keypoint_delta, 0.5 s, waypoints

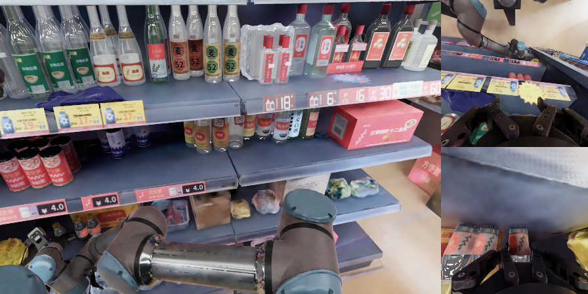R -674 880 681, -38 46 80, -90 0 -43, 45. L -544 205 523, -17 87 47, -94 0 -34, 88. Camera 929, 0 54 84, 100 0 0

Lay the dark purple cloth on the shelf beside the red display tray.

R514477470509499505489499494
